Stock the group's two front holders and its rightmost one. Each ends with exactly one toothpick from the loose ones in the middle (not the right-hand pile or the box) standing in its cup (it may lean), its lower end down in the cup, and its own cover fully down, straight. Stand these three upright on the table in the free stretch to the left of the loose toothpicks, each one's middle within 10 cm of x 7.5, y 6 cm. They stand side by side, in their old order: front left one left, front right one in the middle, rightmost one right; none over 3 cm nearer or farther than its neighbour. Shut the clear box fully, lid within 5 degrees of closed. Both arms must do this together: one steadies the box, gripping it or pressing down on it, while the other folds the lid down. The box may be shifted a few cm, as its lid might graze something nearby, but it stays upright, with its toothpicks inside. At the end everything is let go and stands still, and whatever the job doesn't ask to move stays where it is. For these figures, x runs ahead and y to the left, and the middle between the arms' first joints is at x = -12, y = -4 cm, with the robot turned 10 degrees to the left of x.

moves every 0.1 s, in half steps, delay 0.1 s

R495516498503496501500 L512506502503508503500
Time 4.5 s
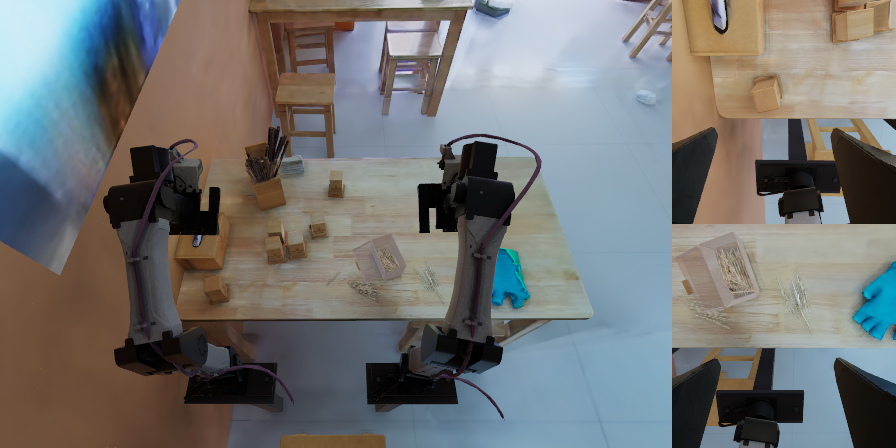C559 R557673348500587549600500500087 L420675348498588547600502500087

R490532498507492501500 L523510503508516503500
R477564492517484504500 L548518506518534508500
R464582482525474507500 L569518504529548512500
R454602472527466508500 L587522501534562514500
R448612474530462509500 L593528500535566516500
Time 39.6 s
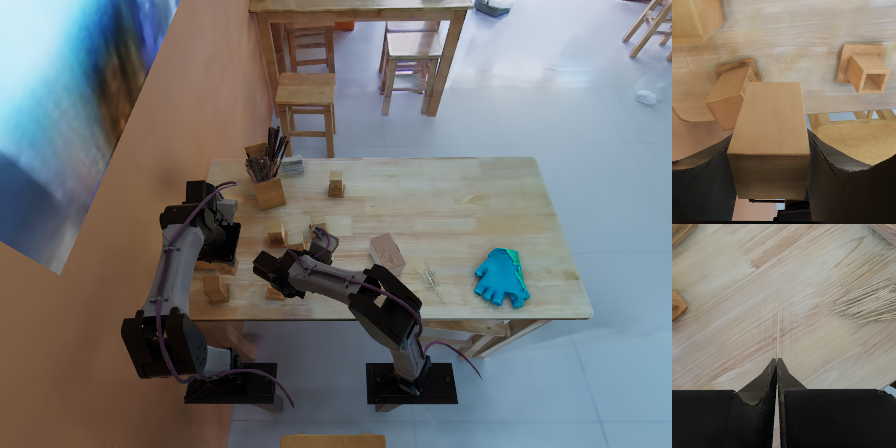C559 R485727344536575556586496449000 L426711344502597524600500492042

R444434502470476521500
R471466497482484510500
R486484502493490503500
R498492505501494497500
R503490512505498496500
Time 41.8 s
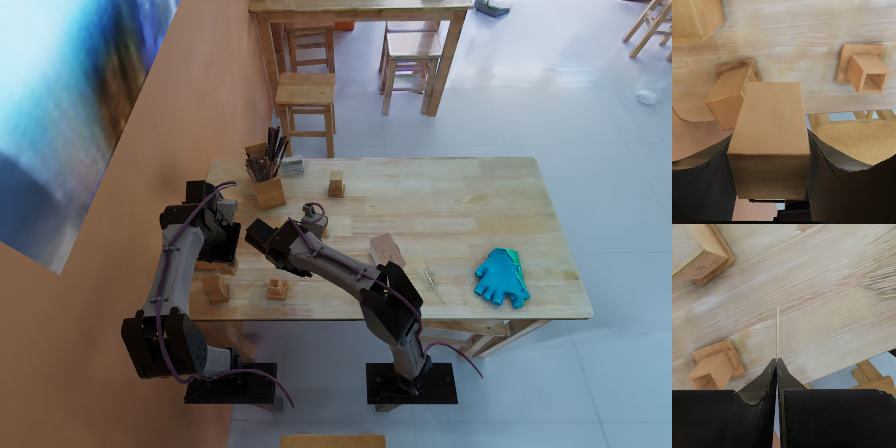C559 R477717344520588544592500460000 L426711344502597524600500493042

R433494469438472534500
R425500460431468537500
R420500453426464542500
R416494450425464544500
R419496451432466544500
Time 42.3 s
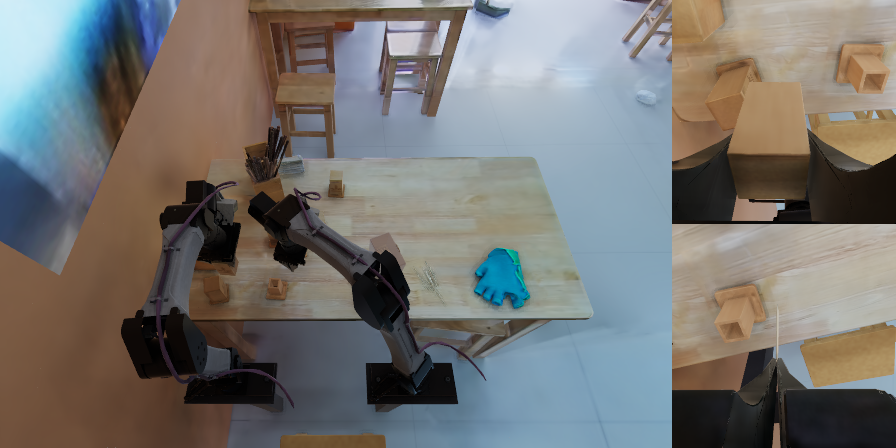C559 R466716342497600509596505473000 L426711344502597524600500493042

R423500456438470543500
R438512461454478534500
R451522471467484525500
R466520475478490516500
R473520483486494512500
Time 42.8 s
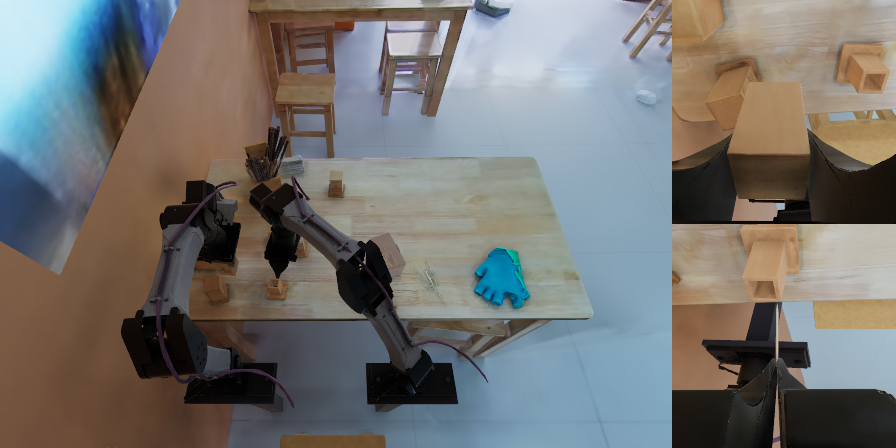C559 R458719338483597483597514481000 L426711344502597524600500493042

R479512487490496508500
R489510483489498505500
R492510482488498503500
R492510482488498503500
R493510483490498502500
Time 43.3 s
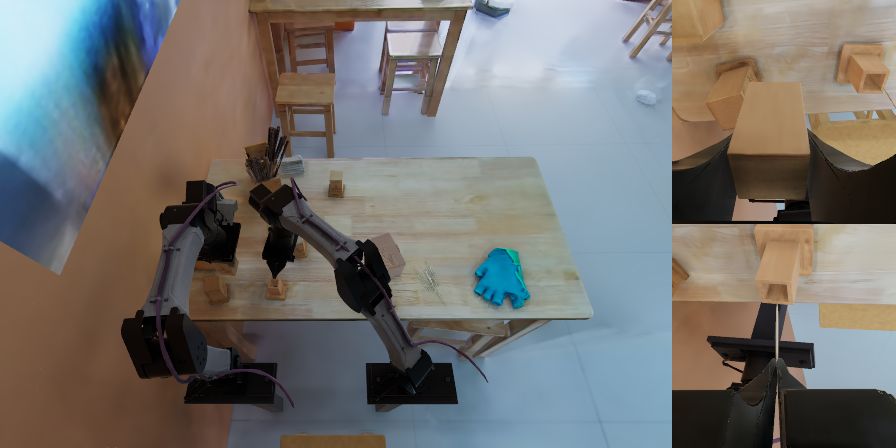C559 R456719339480596483597517482000 L426711344502597524600500493042

R493510483490498502500
R494510485492498501500
R495508489494498500500
R498508494
R499504498
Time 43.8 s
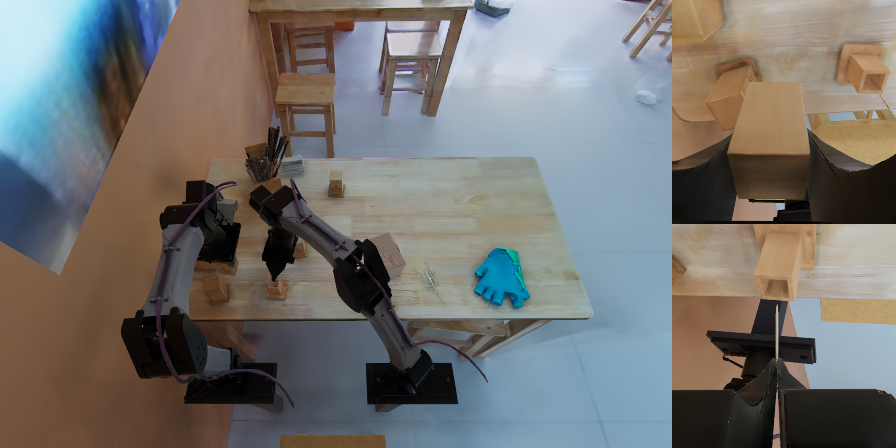C559 R456720337479595479597517482000 L426711344502597524600500493042

hold
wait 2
R499504503
R499508503
R496518506
R495524509
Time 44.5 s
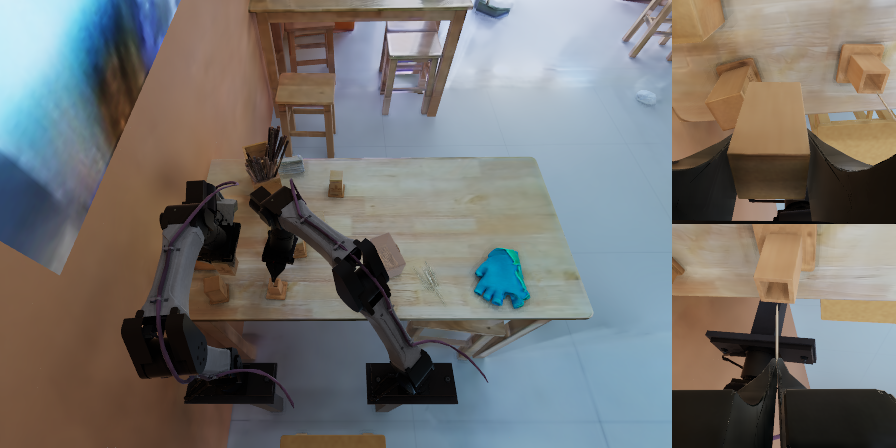C559 R455721337479595479597518482000 L426711344502597524600500493042

R496534510
R496538512
R496540512
R496542512
R498534510
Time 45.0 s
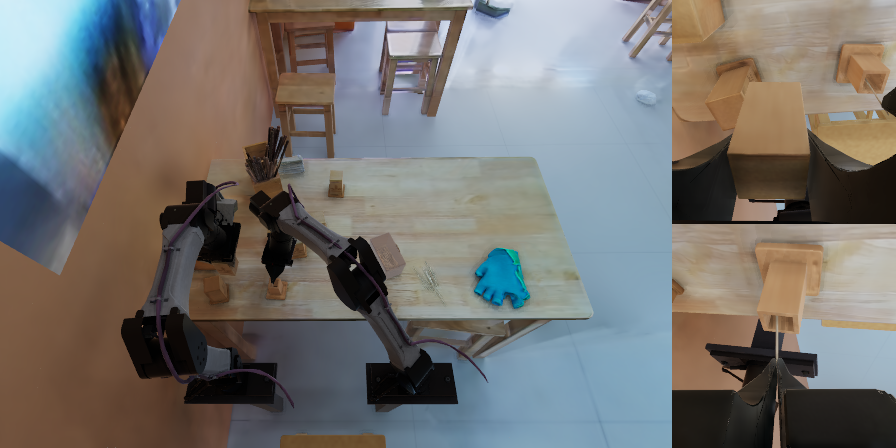C559 R454729339479595478597518483000 L426711344502597524600500493042

R499528509
R501514508
R500506506
R502502506
R502500506
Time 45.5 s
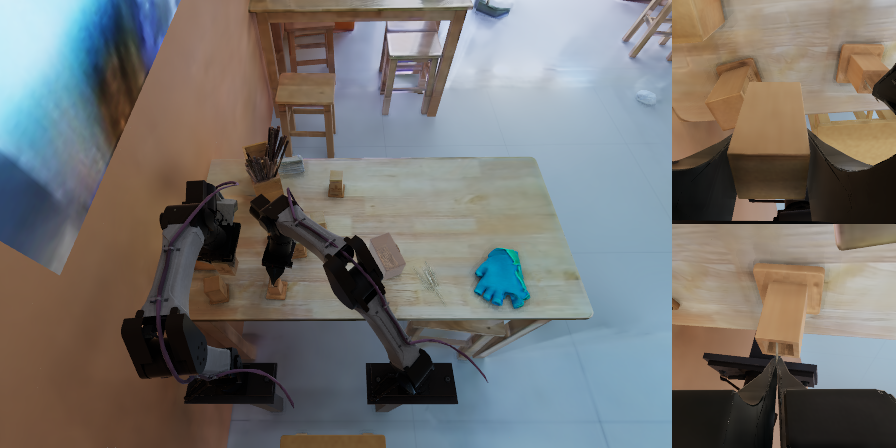C559 R453732340479595478597517483000 L426711344502597524600500493042

R502500506
R502500506
R502500506
R502500506
R502500504
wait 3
R501500502500500500514
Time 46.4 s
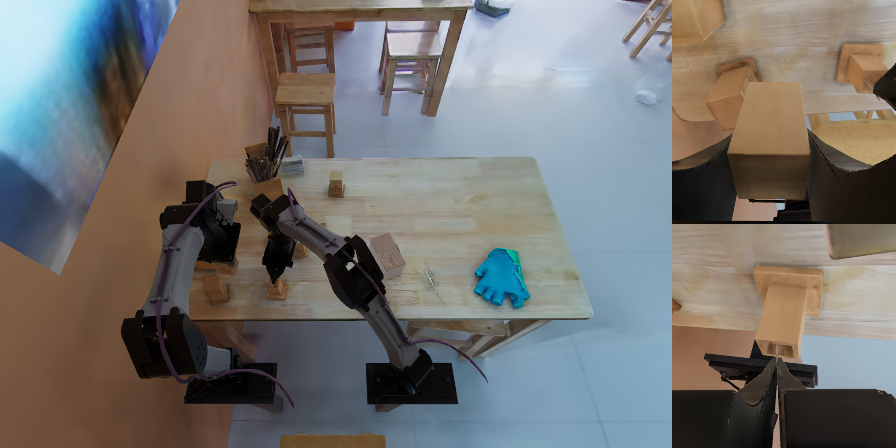C559 R454732340479595478597517482000 L426711344502597523600500493042

R500500500500500500510
R500500500500500500507
hold
hold
hold
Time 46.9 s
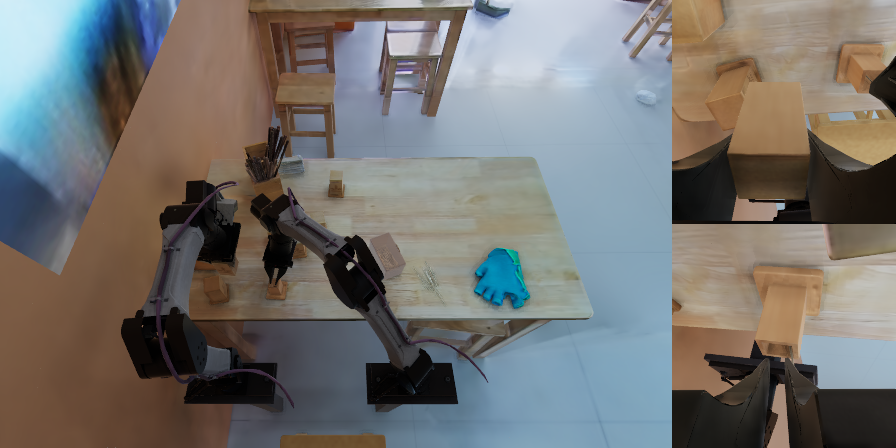C559 R454732340479595478597517482011 L426711344502597523600500493042

R500498500500500500509
R500494500500500500509
R503476501500500500506
R505458502
R525438507 L514502498
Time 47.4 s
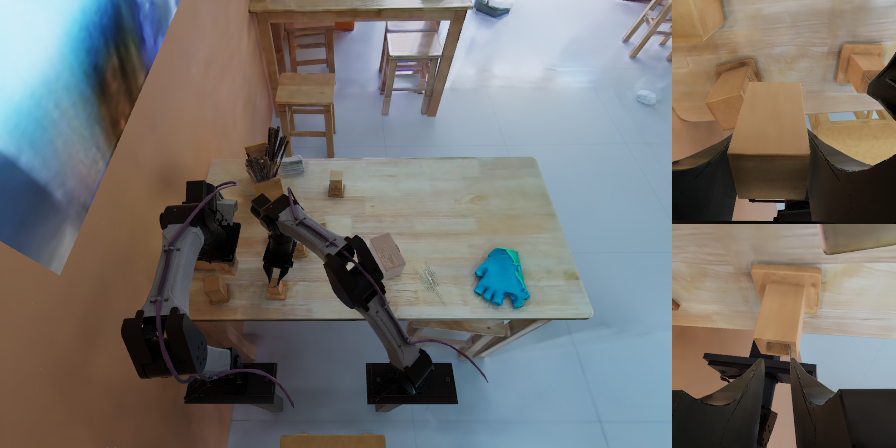C559 R455731340480595477597515482019 L426711344502597523600500493042

R543428510504500505500 L529504497
R577436507512494508500 L565508490
R598434502521488515500 L591512484
R605444497535474522500 L608518479
R600458495548462526500 L608522474500492500490
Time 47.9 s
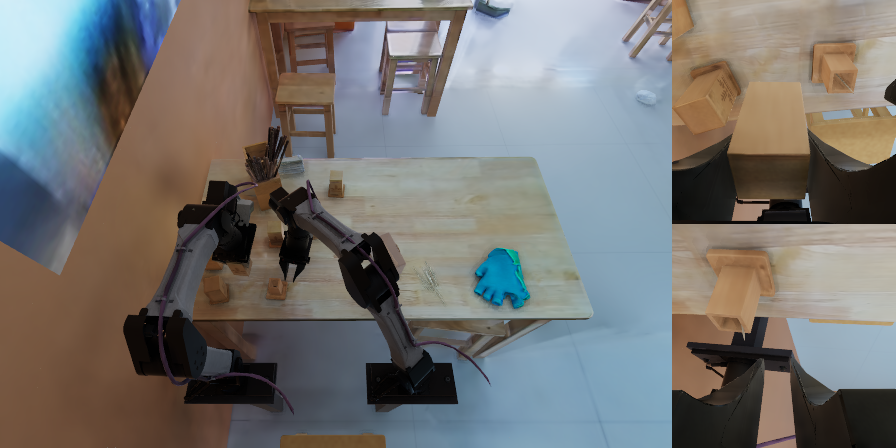C559 R469726341477595480597520485019 L441712343504597523599499488042

R596478490555452527500 L588530476500488500490
R594488487556448524500 L565538479501486502490
R597490488558446524500 L532548484499486503490
R595492489558444526500 L514554488497490503490
R591494490560444525500 L502548488497492503490
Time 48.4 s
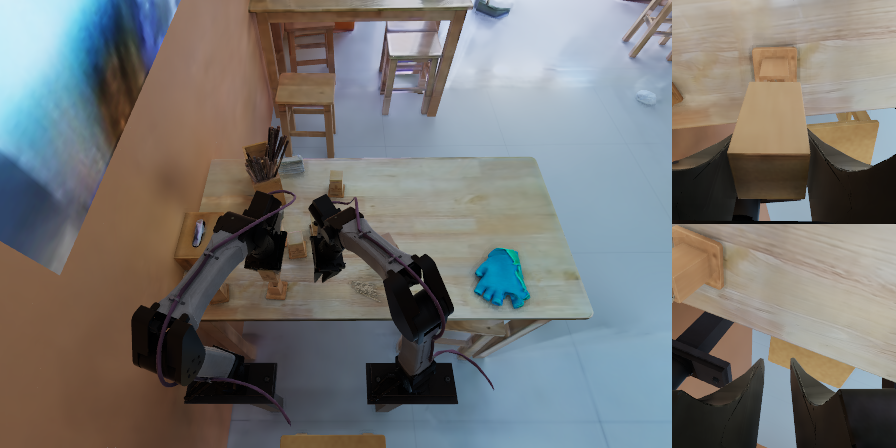C559 R489727340462592505591536521019 L455718342504597525600498491042

R585494486559440527500 L499542487495496504490
R580494484559438527500 L497530488495498504490
R577494483560438529500 L498522490
R571494483562436530496 L496518491
R567494483563434532500 L496518491
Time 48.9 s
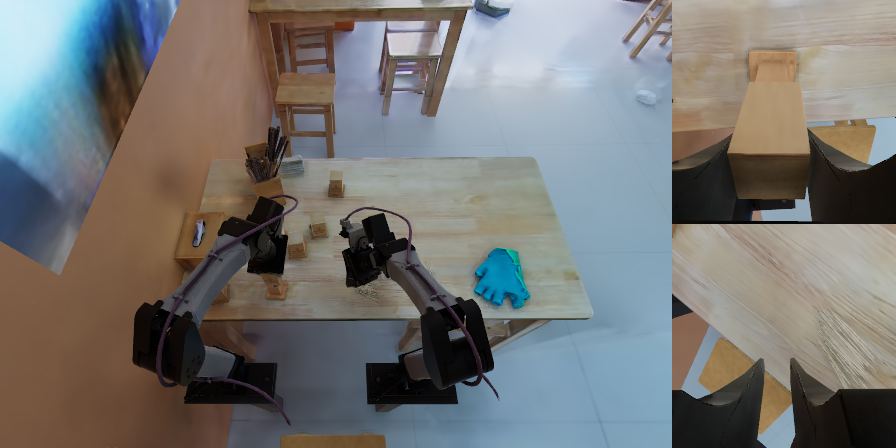C559 R510731338444580522574536557019 L455720341503597524600498493042

R563492485566432533500 L496518491
R560490488570430534500 L496518491
R554490490573430535500 L497514493
R550492496578430537500 L498510496
R540502507576440531500 L499506498
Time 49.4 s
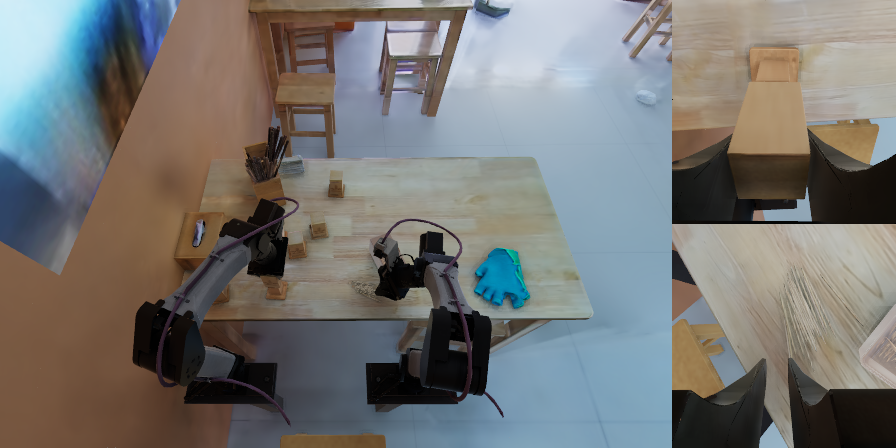C559 R528736331423561518544532584016 L455722340502597523600500493042

R536502528580450525500
R524502542573464515500
R510502539559476506500
R500490530540488503500
R499484524525496503500
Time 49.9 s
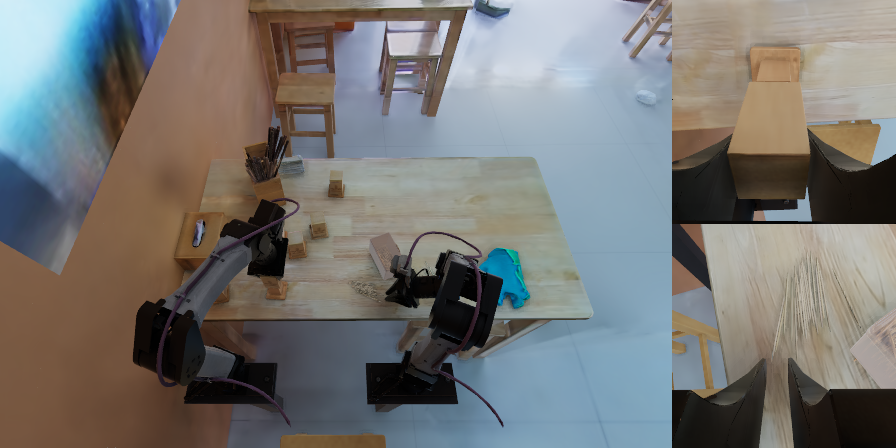C559 R532740332413547515522510597016 L455723340502597523600500493042

R500484520515500505500
R498484516510500504500
R498484516509502505500
R498484516509502505500
R500486515506502504500
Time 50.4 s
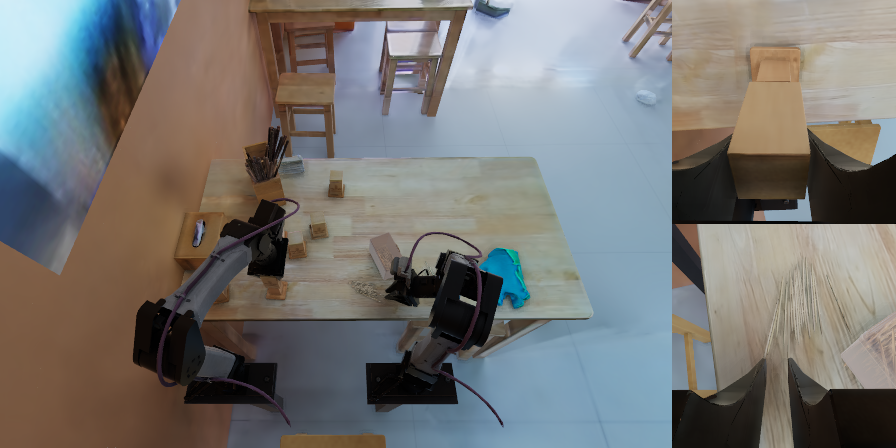C559 R532740333412545516521505598016 L455723340502597523600500493042

R501488513
R500492506
hold
hold
hold
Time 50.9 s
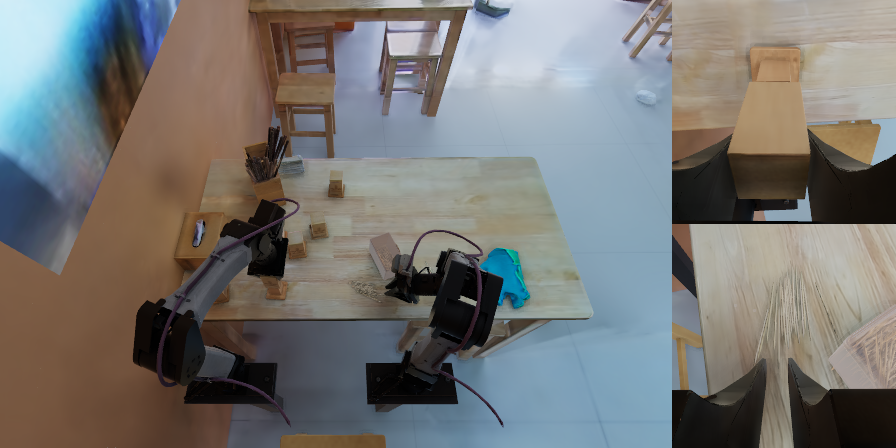C559 R532739335412543518521503598016 L455723340502597523600500493042

L501502502
L499504503
L498504501
hold
hold
hold
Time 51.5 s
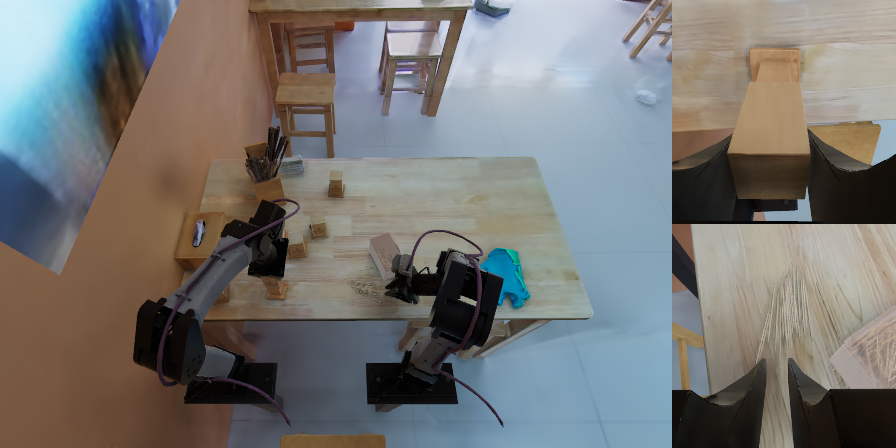C559 R532739335412543518521504598016 L455724340502597523600500493042

hold
L498506501498500501490
L498512501496500502490
L498512501
L497514499494500502490
L497514499493500503490
L497512499494500502490
L497512499494500502490
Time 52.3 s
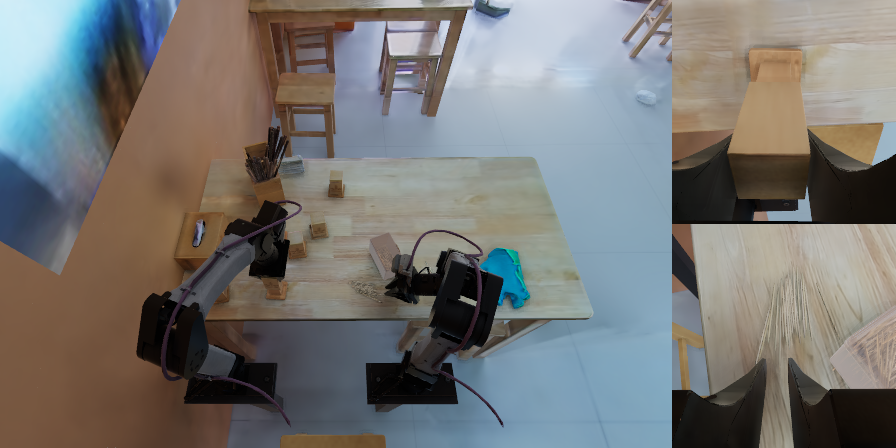C559 R532738335412543518521504598016 L455727340500598518600501493042

L499510498494500502490
L499510498
L497514499493500503490
L497520499491500504490
L499520498491500504490
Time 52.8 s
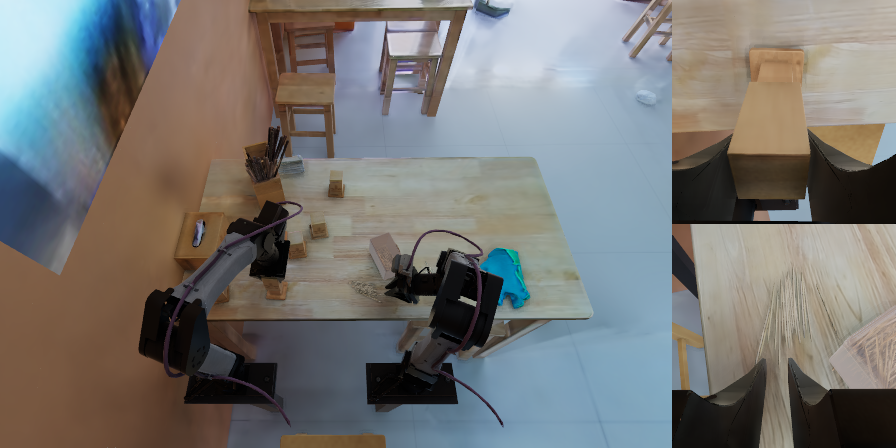C559 R532738335412543518521503598016 L455727340500598518600502493042

L500500500500500500490
L500500500500500500490
L501490502
L501490502
L502496504
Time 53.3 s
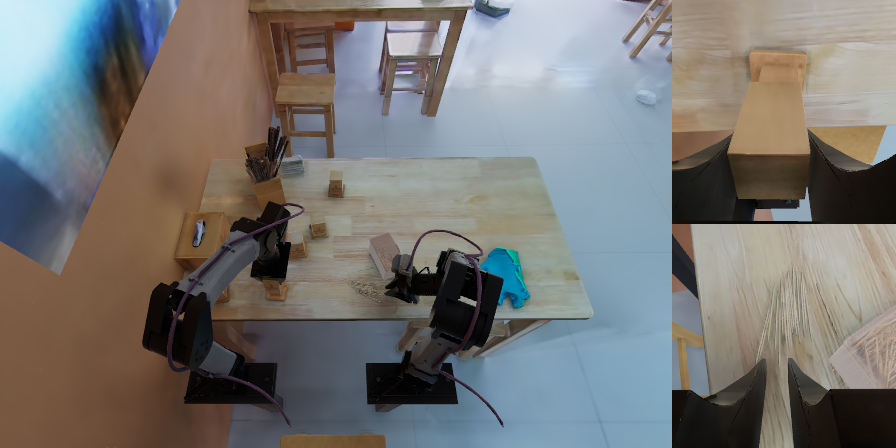C559 R532738335412543518521503598016 L454730340498599514600503493042

L502502504507500497490
L501506502507500497490
L499506498
L500502500507500497490
L500500500507500497490
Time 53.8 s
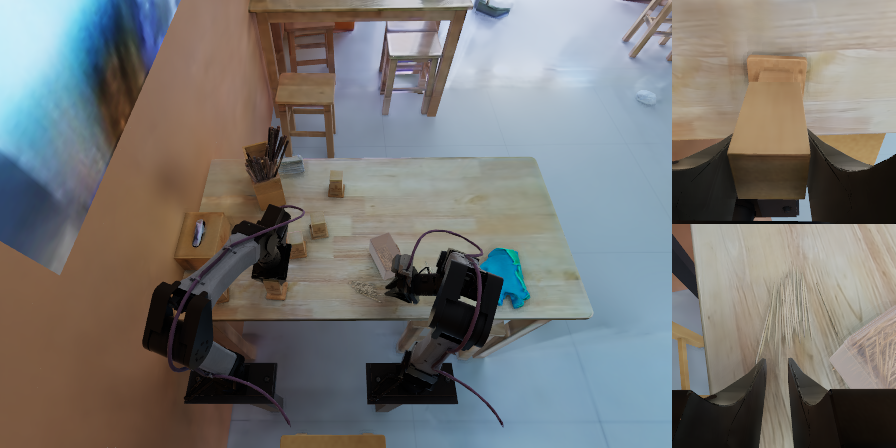C559 R532739335412544518521503598016 L455733340499599516600502493042

L500500500507500497490
L500502500509500496490
L501500502507500497490
L500500500507500497490
L501500502509500496490
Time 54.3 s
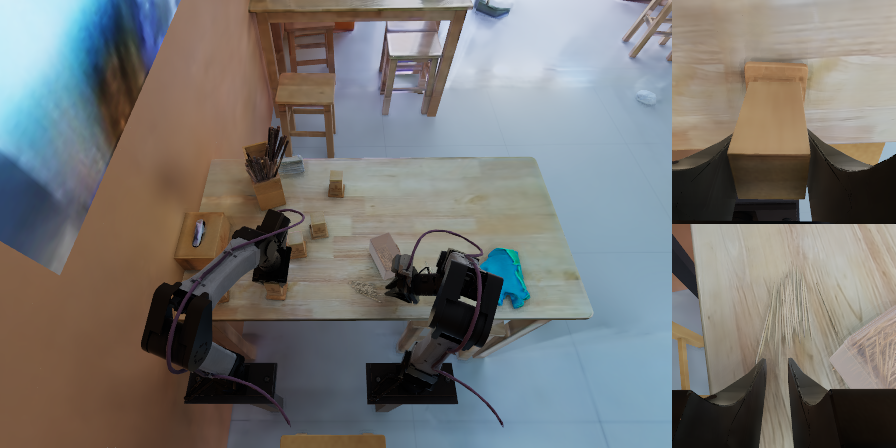C559 R532738335412544518521503598016 L455736340500598518600501493042

L500500500507500497490
L500500500507500497490
L502502504509500496490
L501500502507500497490
L501500502507500497490
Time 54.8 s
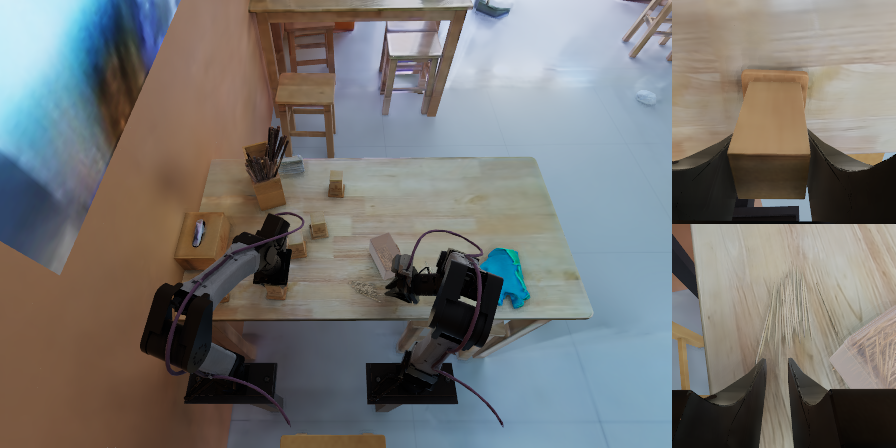C559 R532738335412544518521503598016 L454739340501598521600501493042

L501504502507500497490
L500506500507500497490
L499506498
L500500500500500500490
hold
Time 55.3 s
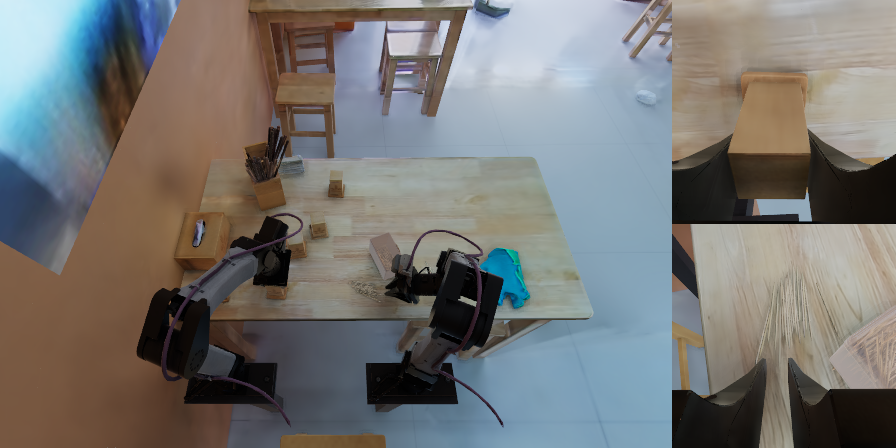C559 R532738335412544518521503598016 L455739340502597525600499493042

hold
hold
L501500502500500500509
hold
hold
hold
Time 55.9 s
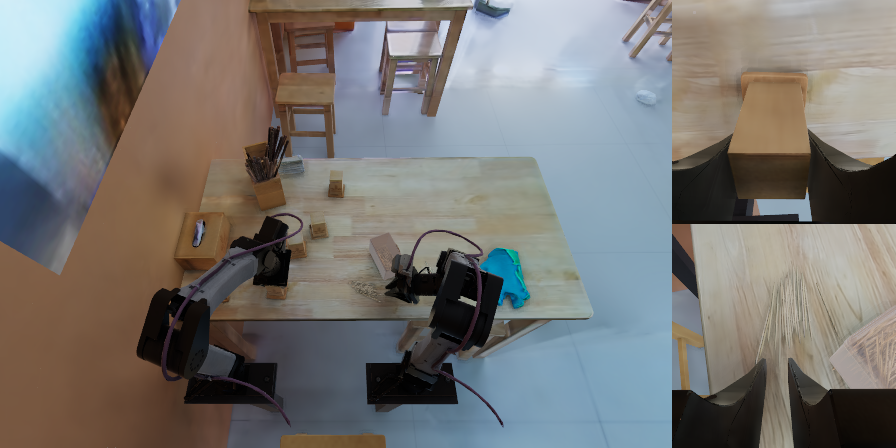C559 R532738335412544518521503598016 L455739340502597525600499493042

hold
L501500502500500500514
L501500502500500500513
L501496502502500499508
L502492504
L502492504
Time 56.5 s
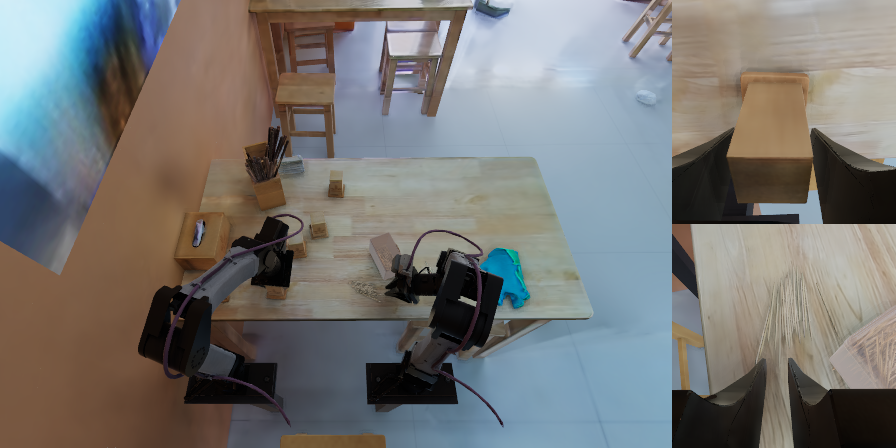C559 R532738335412544518521503598016 L454740340502597523600500493055

L502492504
L502488504
L502482506
L505458511
L506432515
L511408532507498497500
L514396538509496496500
L524412564509488496507
L534432588506482498507
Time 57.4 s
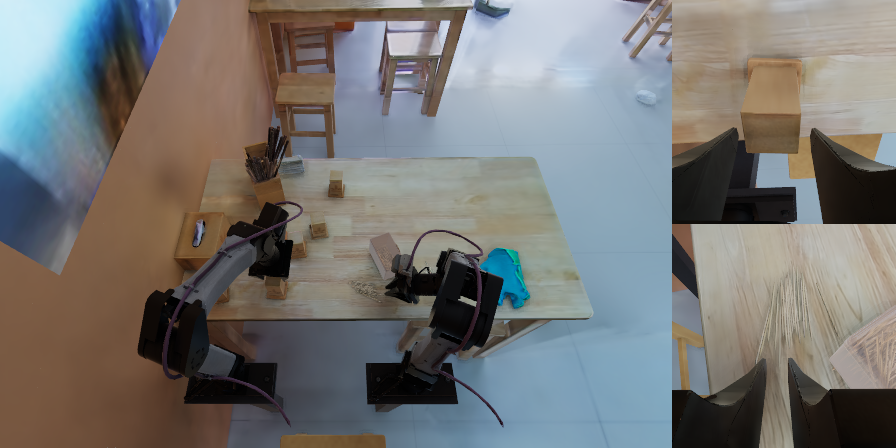C559 R532738335412544518521503598016 L456724344502597524600499494057

L543464614500474500512
L548486625496470502508
L547500617499470503509
L540506602501474502505
L528510566501482502500
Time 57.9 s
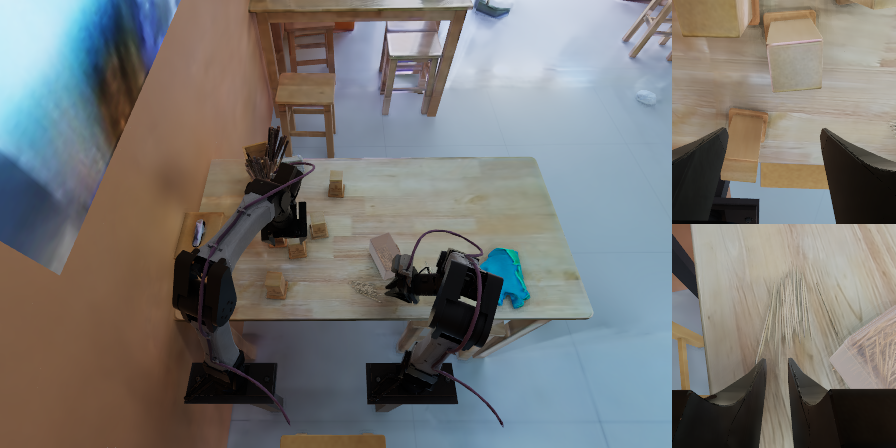C559 R532738335412544518521503598016 L465720368498597523599500510073

L518514544501488502500
L508510520499492503500
L504506509
L502504504
L502504504
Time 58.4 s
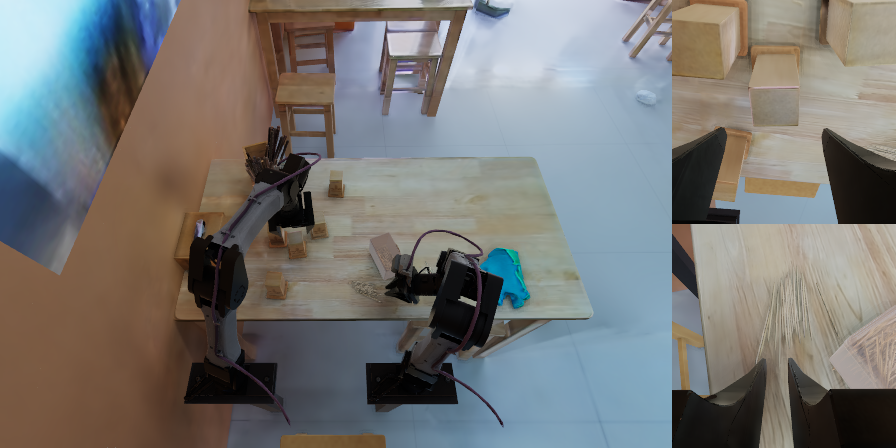C559 R532738335412544518521503598016 L467721373497597524599500515073

L502504504
L502504504
L502504504
L501504502
hold
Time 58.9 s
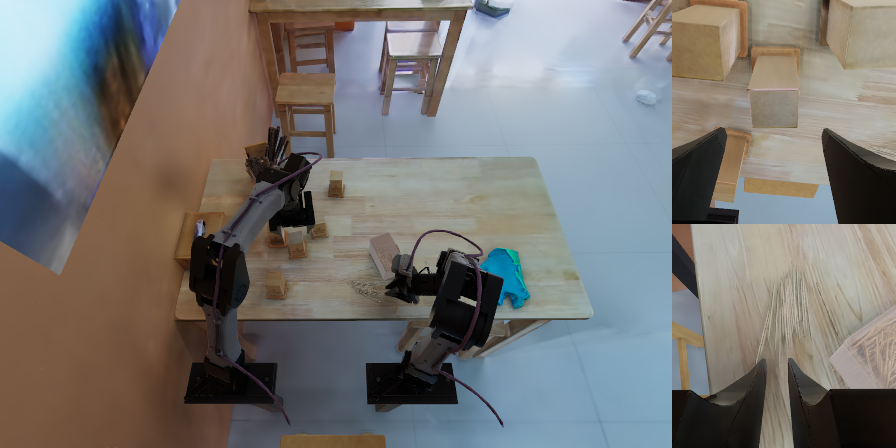C559 R532738335412544518521503598016 L467722374496597523599501516073

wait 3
R494506502 L499510498
R491510504501500502500 L500520494
R481520506502502504500 L496540491
R469526504499504507500 L493560483496502500500
R462526492492504512500 L491570478494502500487
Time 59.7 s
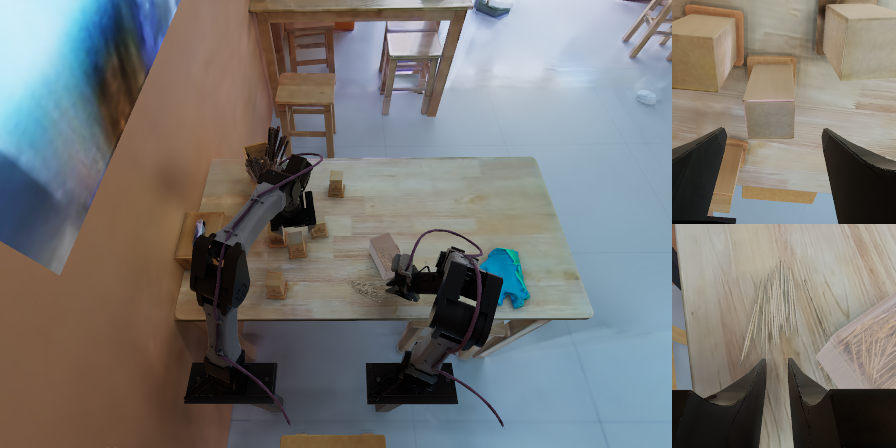C559 R532741338413545521522496597016 L468726375496597525599500516073

R462518488488504514500 L493568483496502500487
R472510486488504514500 L494560485496502500484
R479506485489502511500 L495556487496502500491
R481506486491500510500 L495548487494502500495
R483506485492500508500 L493542483492502501500
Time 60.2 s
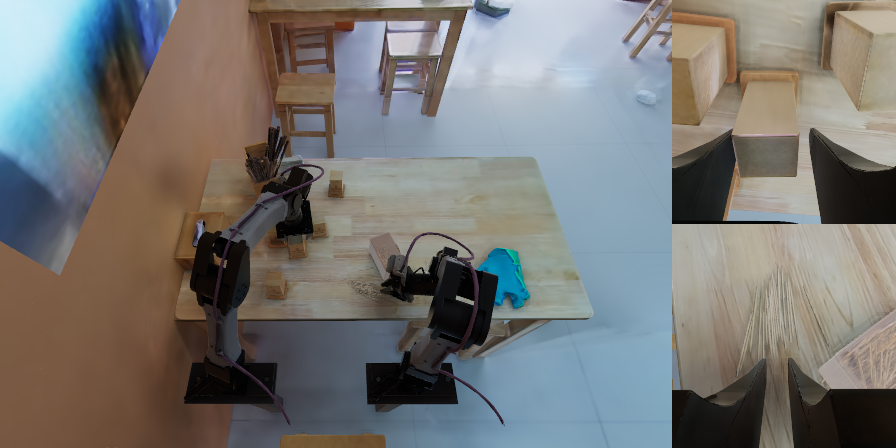C559 R530743338412543522524499597016 L468735375497596526599499516053

R484506487492500508500 L493532483492502501500
R484506487494500507500 L494524485494502500500
R487506490496500506500 L494522485
R492504492495500504500 L494522485
R496502495 L494522485
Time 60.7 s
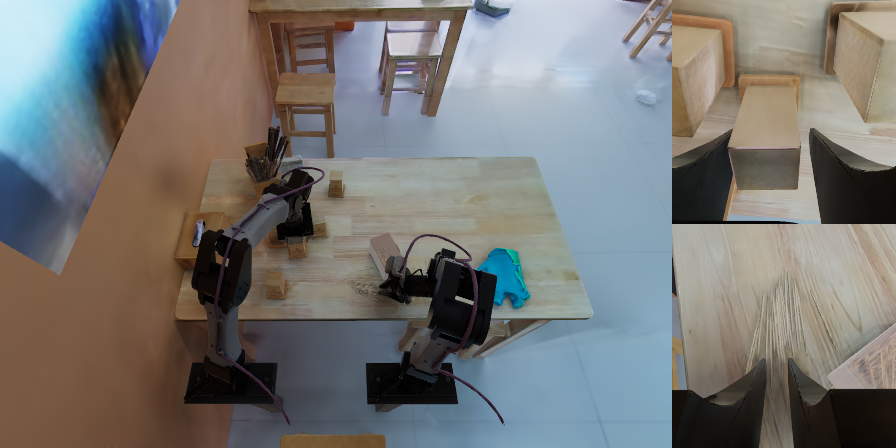C559 R528743337411541522524502597016 L468737375496597525599499516053

R498504496 L493522483494502500500
L495516487
L497508493
L499502498
L499502498
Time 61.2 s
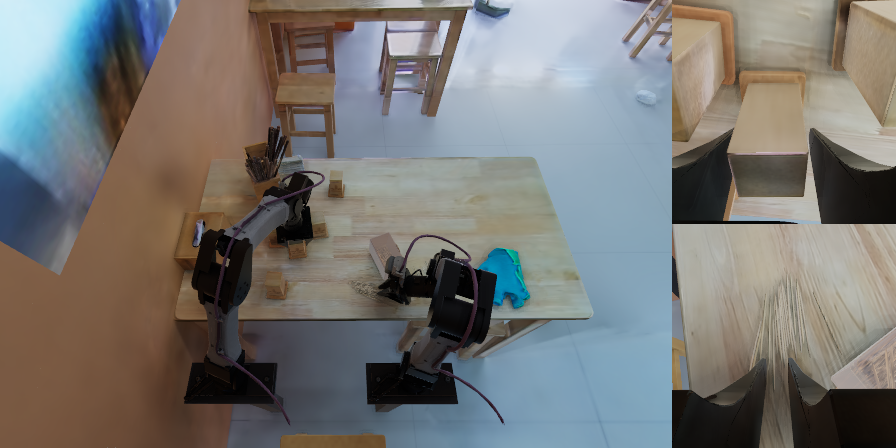C559 R528743337411541521524503597016 L467739373496597523599500515053

hold
hold
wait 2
R504504498501498497500
R506508498500498494500
R509512496498498490500
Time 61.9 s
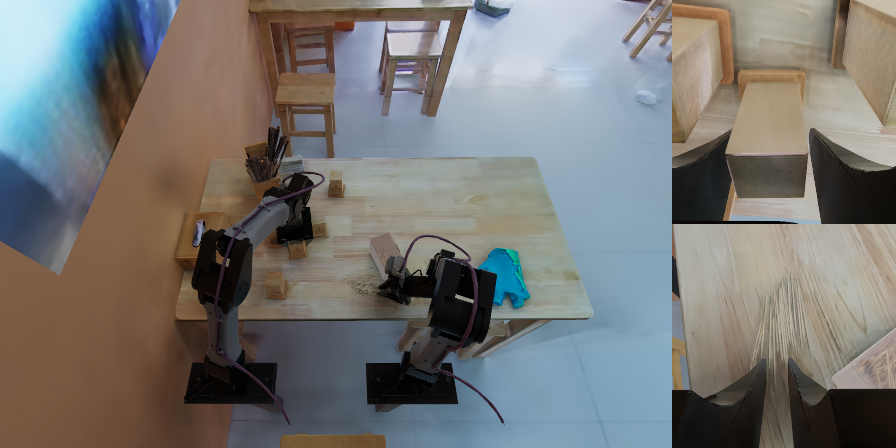C559 R528744337411541521524503597016 L468739373497597523599500514053

R513516495497498488500
R512518493496496486500
R514518492496496486500
R515518494496496484500
R517518493498496484500
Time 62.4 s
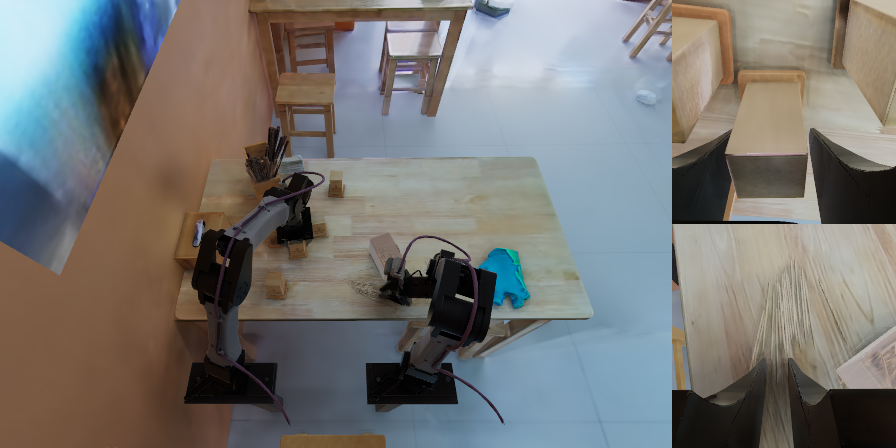C559 R529746336413546519523504597016 L468739373497597523599500514053

R517518493498496484500
R500500500500500500500
hold
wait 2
R506506498498498494500 L500498500500500500474
R510512494498498490500 L500498500500500500474
